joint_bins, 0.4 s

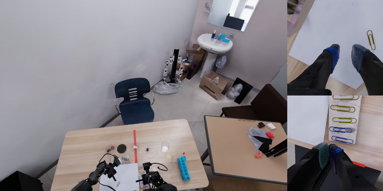R joints -10 25 -30 114 32 -25 -71, 168 -49 106, 17 32 -93, 19 -94 -29, 0. L joints -22 -53 50 97 -45 -21 61, 239 172 97, 10 -18 -98, -84 -54 1, 16. Camera -83 -59 1281, 67 -4 -74, -9 -100 -3

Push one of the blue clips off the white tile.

118 115 121 103 122 130 157 0 128 128 128 128 128 128 128 46
